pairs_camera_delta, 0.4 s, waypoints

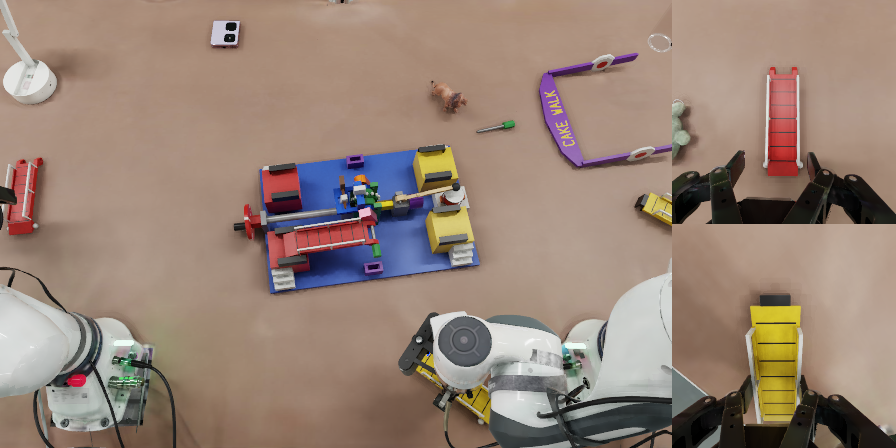R 244 318 929, 19 46 86, 57 -77 29, 53. L -750 -48 1022, -3 9 100, 99 -11 4, 72. Camera 1027, -1 -35 -94

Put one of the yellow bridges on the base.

R: position x=+0 y=+0 z=+0 rotation rx=-0.2 ry=+0.9 rz=-0.4 grip=+14 | L: position x=+3 y=+2 z=+37 rotation rx=-0.1 ry=+0.7 rz=+0.0 grip=-1
